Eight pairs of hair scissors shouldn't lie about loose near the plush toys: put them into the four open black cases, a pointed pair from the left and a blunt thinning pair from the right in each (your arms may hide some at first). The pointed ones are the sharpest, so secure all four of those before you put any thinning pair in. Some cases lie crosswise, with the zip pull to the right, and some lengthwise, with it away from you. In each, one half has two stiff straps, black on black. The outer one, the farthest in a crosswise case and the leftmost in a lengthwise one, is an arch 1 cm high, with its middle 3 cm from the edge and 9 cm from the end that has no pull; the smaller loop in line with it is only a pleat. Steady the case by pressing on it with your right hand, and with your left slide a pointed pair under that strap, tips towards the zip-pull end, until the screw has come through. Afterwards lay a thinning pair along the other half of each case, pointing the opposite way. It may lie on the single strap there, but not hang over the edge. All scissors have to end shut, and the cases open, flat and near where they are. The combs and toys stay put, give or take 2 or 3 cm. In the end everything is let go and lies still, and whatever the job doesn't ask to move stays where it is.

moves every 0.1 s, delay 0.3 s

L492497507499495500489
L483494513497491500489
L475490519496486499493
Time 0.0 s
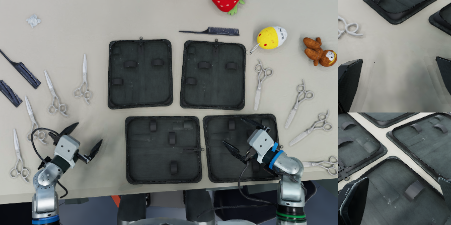C579 R548697276432544559563493577082e574675204 L445703277546547576583507445082e431682197

L471488522495483499500
L470490521494480498500
L471490520493480499500
L475492517493479499500
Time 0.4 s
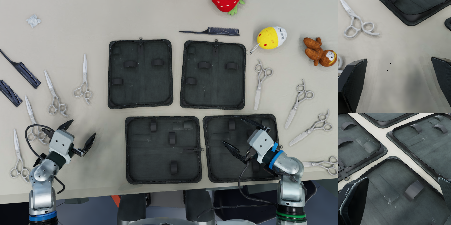C579 R548697276432544559563493577082e574675204 L440701281538549579589506454071e430681200

L478493515494479499500
L481495512494479499500
L483496511494480499500
L484498509494482499500
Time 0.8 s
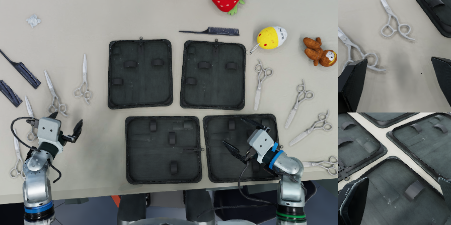C579 R548697276432544559563493577082e574675204 L430698288518555582597503476071e429681207

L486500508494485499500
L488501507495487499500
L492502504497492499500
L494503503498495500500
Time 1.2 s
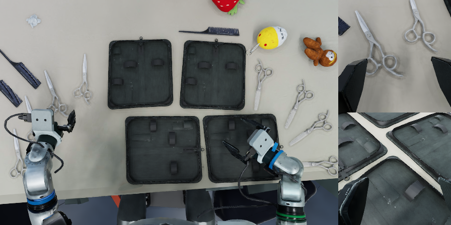C579 R548697276432544559563493577082e574675204 L424697292500560580600501499071e430682215

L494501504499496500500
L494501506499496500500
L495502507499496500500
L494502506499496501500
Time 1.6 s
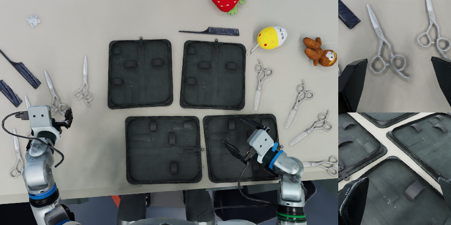C579 R548697276432544559563493577082e574675204 L422698293494563578600500508071e431683218

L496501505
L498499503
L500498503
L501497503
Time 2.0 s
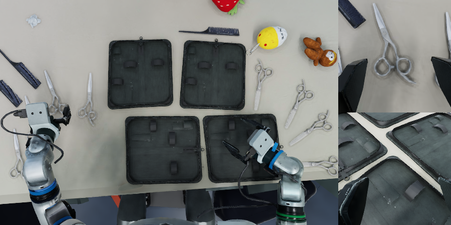C579 R548697276432544559563493577082e574675204 L420699294490564576599499513071e432683221

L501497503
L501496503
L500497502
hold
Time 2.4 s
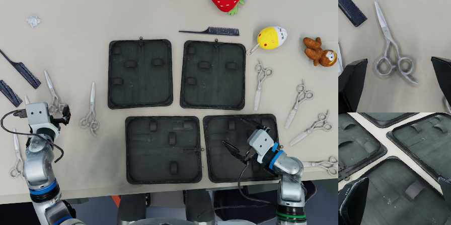C579 R548697276432544559563493577082e574675204 L419700294489564576599500514071e432683221

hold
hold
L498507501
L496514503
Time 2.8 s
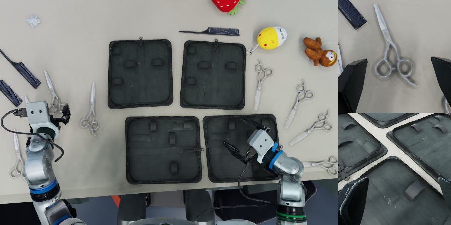C579 R548697276432544559563493577082e574675204 L419699295489564576599500514071e432683221

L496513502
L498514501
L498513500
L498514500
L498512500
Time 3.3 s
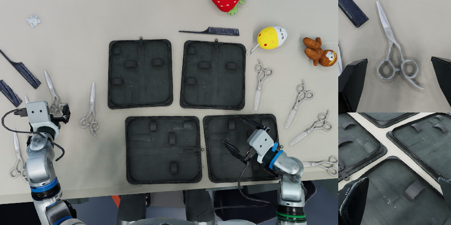C579 R548697276432544559563493577082e574675204 L418702296488564576599501515071e432683221

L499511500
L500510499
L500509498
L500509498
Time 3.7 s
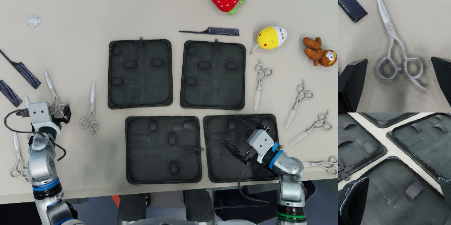C579 R548697276432544559563493577082e574675204 L417705296488564576599501515071e433684220

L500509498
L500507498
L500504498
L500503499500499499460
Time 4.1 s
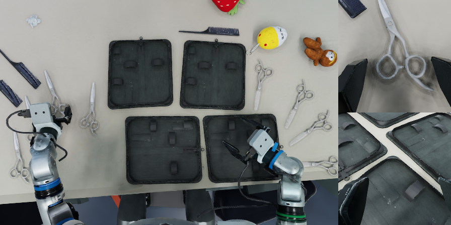C579 R548697276432544559563493577082e574675204 L417708296488563576599501515071e433685220

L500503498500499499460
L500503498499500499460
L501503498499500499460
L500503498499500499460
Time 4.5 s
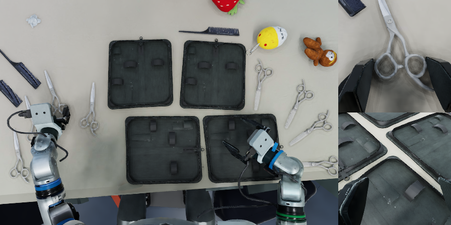C579 R548697276432544559563493577082e574675204 L417709296488563577599501515057e434685220

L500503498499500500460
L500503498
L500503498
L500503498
